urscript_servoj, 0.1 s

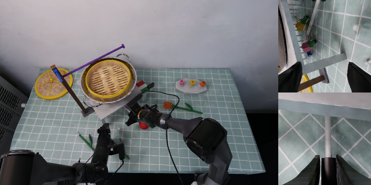R joints 46 112 -58 1 3 -1, 322 30 36, 41 43 -81, 71 -70 -1, 18. L joints -81 87 -20 79 56 -59, 208 137 95, 83 2 -56, -56 -3 -83, 59. Camera -17 -15 849, 50 1 -87, 1 -100 0
servoj([0.8025, 1.9556, -1.0098, 0.0111, 0.0479, -0.0211]) # right
rq_move(210) # right
servoj([-1.4053, 1.5189, -0.3525, 1.3864, 0.9788, -1.0365]) # left
rq_move(106) # left

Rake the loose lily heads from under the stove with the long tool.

servoj([0.7986, 1.8625, -0.8927, 0.0039, 0.0501, -0.0102]) # right
rq_move(255) # right
rq_move(103) # left
